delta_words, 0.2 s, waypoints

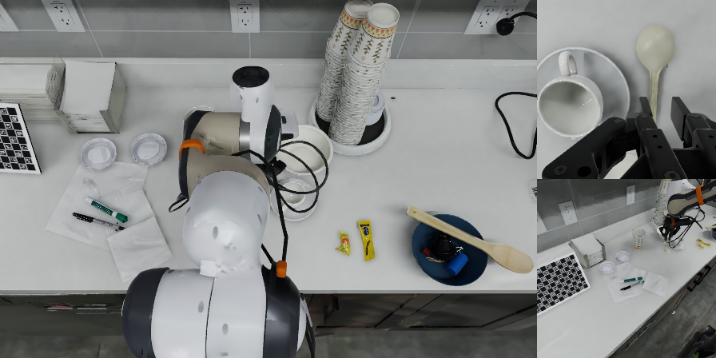R -3 1003 527, 7 99 -8, -79 10 60, 23. Camera 1075, 1 89 46, 100 -1 0

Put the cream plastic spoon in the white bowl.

R right 3 down 30 away 6 tipaway 1 tipright 1 open 1
